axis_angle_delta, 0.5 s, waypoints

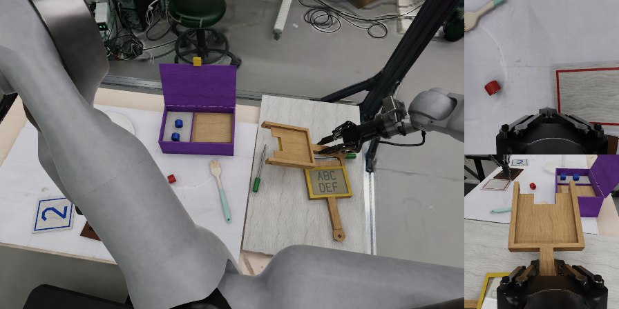R 466 -10 95, -15 77 -62, 98 19 0, 22. L 235 439 27, 26 3 -97, -97 0 -26, 0. Camera 6 173 872, 46 7 -88, 15 -99 0

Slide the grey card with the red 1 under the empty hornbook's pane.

right position: 0.0 0.0 0.0; gripper: 0.0
left position: -0.9 -1.4 -2.1; rotation: -0.96 -0.23 -0.18 0.5
